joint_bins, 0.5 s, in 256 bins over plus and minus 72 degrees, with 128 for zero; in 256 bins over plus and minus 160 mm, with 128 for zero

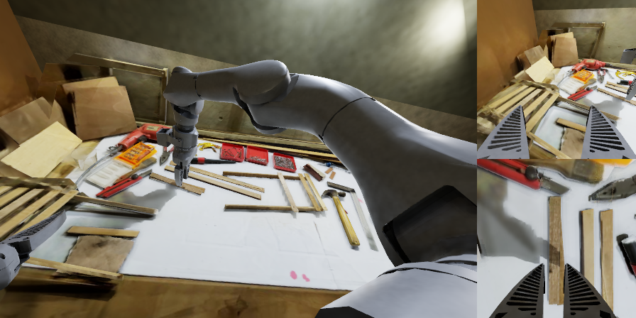R joints 44 -3 -127 -43 76 -60 42, 599 -110 41, 0 1 -100, 80 -60 0, 36. L joints 104 21 -22 -175 -55 56 36, 381 239 208, 87 0 -50, 0 -100 0, 119. Base. Head -26 41. Camera 51 -1 617, 67 -42 -61, -37 -90 21

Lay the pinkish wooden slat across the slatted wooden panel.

127 128 128 129 128 127 127 79 128 128 128 128 128 128 128 252 128 128 128 128 128
